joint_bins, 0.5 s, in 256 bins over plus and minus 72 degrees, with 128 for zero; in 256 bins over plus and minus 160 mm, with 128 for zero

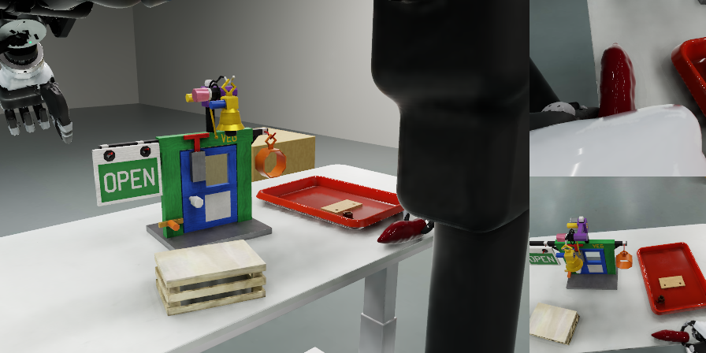R joints -3 -50 17 98 -96 -39 -9, 211 -213 20, 13 76 -64, 99 -17 1, 33, tips -29 102 192, -37 165 215, -42 112 160, -63 117 152, -84 123 145. L joints -47 62 -39 -61 93 -27 -21, 461 410 255, -5 -50 -87, 100 -9 -1, 20, tips 23 122 188, 24 179 198, 32 129 148, 54 134 141, 75 138 136. Camera -334 658 391, 74 -62 -25, -64 -77 0

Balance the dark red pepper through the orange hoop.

126 120 139 144 143 140 129 0 128 128 128 128 128 128 128 128 128 128 128 128 128 128 128 128 128 128 128 128 128 128 71 128 128 128 128 128 128 128 128 128 128 128 128 128 128 128
